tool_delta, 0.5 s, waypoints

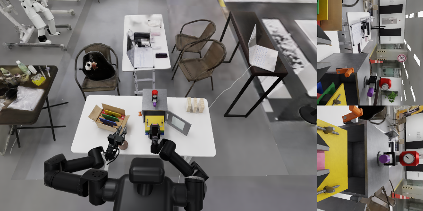R -3 1177 600, -2 37 93, 100 0 2, 30. L -235 1152 560, 30 11 95, 95 0 -30, 29. Camera 1380, 2 83 56, 100 -2 0

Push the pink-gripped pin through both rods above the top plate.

R500500500501500498518 L500500500500500500501
